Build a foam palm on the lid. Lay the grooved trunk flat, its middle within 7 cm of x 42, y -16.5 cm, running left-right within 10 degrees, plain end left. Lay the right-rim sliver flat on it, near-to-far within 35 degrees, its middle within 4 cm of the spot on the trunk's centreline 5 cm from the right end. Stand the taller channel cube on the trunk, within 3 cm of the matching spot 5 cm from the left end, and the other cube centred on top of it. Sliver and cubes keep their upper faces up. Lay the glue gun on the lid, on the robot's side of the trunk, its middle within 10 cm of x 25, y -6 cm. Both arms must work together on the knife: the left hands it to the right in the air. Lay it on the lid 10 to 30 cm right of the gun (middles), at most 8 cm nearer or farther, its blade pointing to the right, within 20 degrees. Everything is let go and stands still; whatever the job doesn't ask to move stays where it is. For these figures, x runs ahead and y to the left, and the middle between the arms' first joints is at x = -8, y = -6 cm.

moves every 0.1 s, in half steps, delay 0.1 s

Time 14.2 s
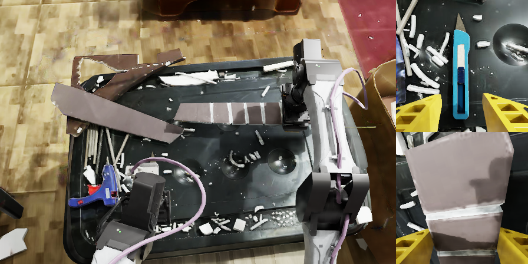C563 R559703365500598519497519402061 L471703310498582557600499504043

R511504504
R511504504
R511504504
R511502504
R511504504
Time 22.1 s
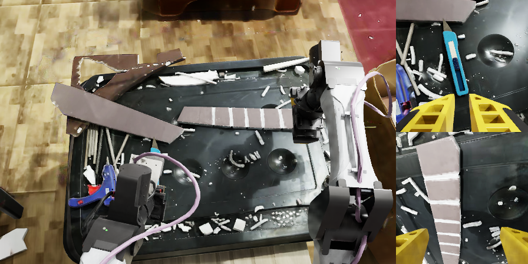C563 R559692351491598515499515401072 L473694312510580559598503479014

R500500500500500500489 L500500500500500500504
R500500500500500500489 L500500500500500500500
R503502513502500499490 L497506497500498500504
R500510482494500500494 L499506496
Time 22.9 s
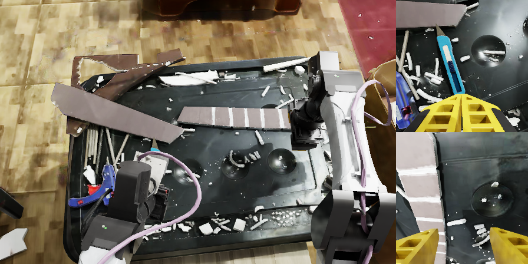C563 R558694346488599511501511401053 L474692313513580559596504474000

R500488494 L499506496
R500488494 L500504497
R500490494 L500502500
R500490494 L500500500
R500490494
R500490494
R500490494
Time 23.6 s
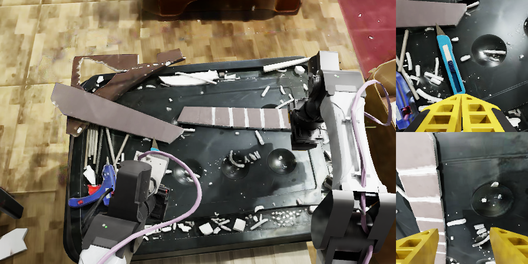C563 R558695346488599511501511401053 L474692313513580559596504474000

R500488494
R502486496
R500486497
R502486496
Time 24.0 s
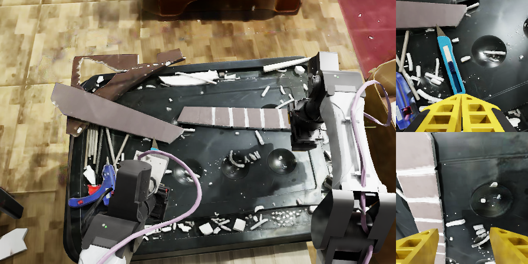C563 R558695346488599510501510401052 L474692313513580559596504474000

R500486497
R500486497
R500486497
R500486497
R500486497
R500486497
R500486497
R500484497
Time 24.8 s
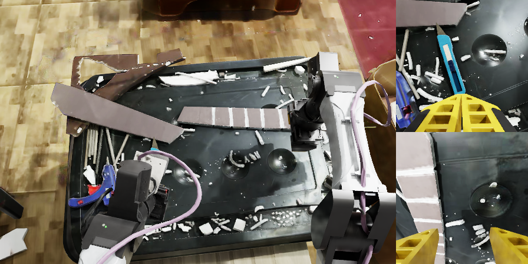C563 R558695346488599510501510400052 L474692313513580558596504474000

R502484499
R502484499
R502484499
R502484499
R502484499
R502484499
R502484499
R500484500
R500488500
R500494500
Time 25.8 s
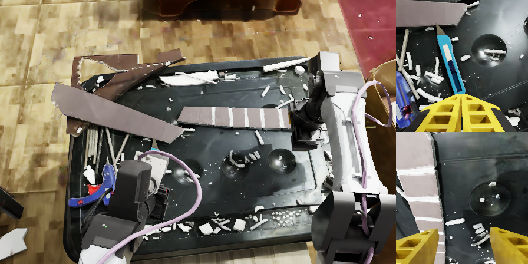C563 R558694345489599511501511401052 L474692313513580558596504474000

hold
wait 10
L497508505502494499540
L495516510500486497540
L491532518499476496526
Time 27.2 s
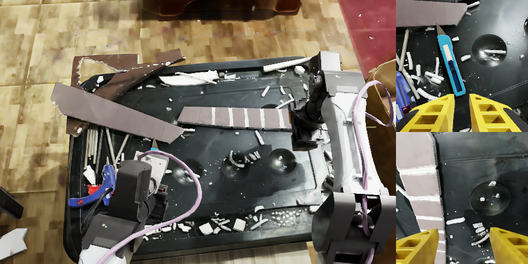C563 R558693345489599511501512401052 L474692313512580559597504475039

L490546522496470495500
L489550518493472495500
L488550513492472496500
L488544510495474497500
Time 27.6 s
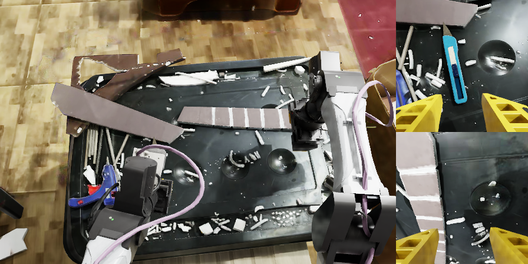C563 R558693345489599511501512401052 L473695316507580559599502486041

L489544509495478497500
L490540506496480498500
L490540503494482500500
L490540501494484500500
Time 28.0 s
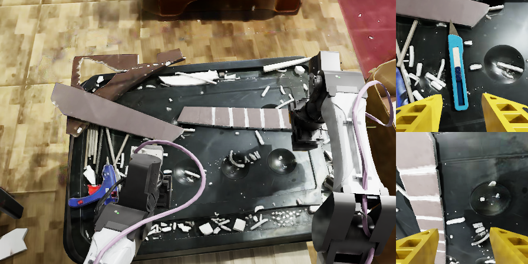C563 R558693345489599511501512401052 L472698319503581559600500495041

L490542501494484500500
L489540499494484500500
L490538498493488501500
L492532494493492501500
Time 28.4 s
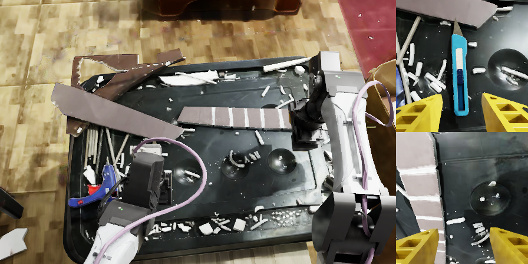C563 R558693345489599511501512401052 L472700320500581559600499501041

L494528492494494502500
L494526492496496501500
L494524492496496501500
L494526492496496501500
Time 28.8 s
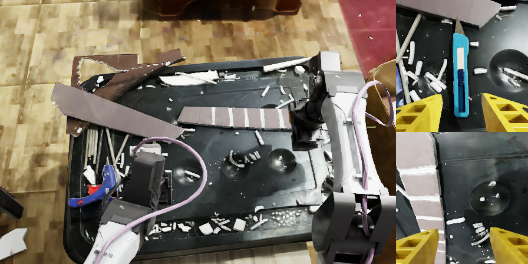C563 R558693345489599511501512401052 L472700320499581559600499503041

L494526490494496502500
L494526490494498502500
L494526490494498502500
L494526490494498502500
L494526490494498502500
L494526490494498502500
L494526490494498502500
L494526490494498502500
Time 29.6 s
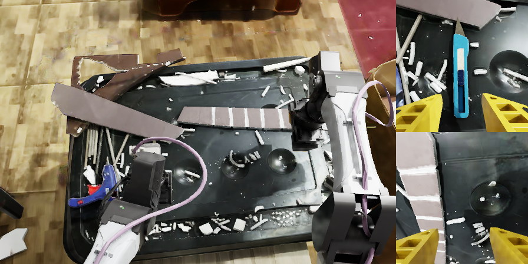C563 R558693345489599511501512401052 L472700320499581559600499504041

L495524491494498502500
L495518494
L496508498
L497504500
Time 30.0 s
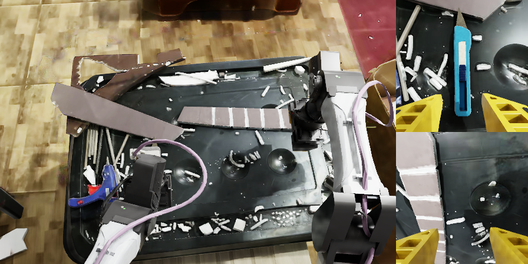C563 R558693345489599511501512401052 L471703319498582557600500504041

hold
L499504498
L499504498
L499504498
L499504498
L499504498
L499504498
L499510498
L498516501
L498516501
L500514503
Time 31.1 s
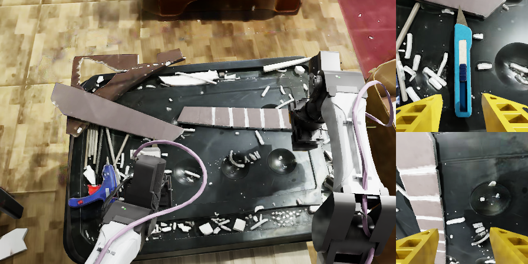C563 R558693345489599511501512401052 L471705319497583556600500504041

L498512504
L498512504
L500514503
L500514503
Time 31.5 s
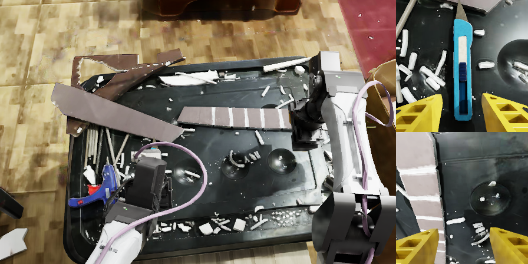C563 R558693345489599511501512401052 L471707319497583556600500504041

L498512504
L498512504
L498512504
L500512503
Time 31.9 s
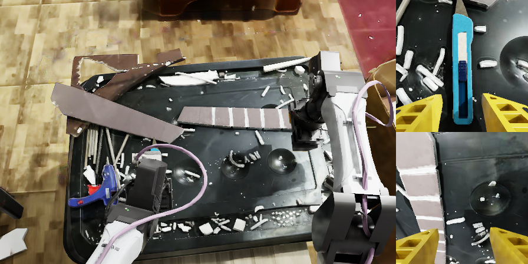C563 R558693345489599511501512401052 L471709319497583556600500504041

L500514503
L500514503
L498512504
L498506504
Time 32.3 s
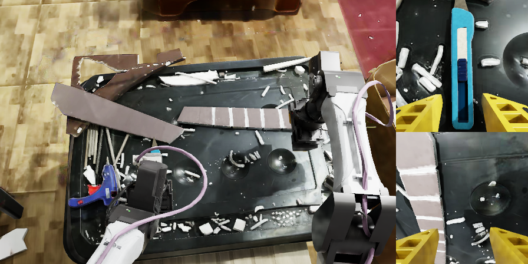C563 R558693345489599511501512401052 L471712319497583556600500504041

L498500504
L500498503
hold
hold
